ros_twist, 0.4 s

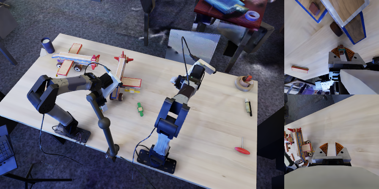R 422 -239 135, 51 36 -78, -1 -90 -43, 35. L 193 159 32, 0 2 -100, -57 -82 -1, 31. Camera -246 -248 1037, 51 17 -85, 32 -95 0

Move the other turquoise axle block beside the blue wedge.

right_twist: {linear: {x: 0.000, y: 0.000, z: 0.000}, angular: {x: 0.00, y: 0.00, z: 0.00}}
right_gripper: {position: 0.035}
left_twist: {linear: {x: -0.003, y: -0.003, z: -0.005}, angular: {x: 0.01, y: 0.00, z: -0.02}}
left_gripper: {position: 0.000}
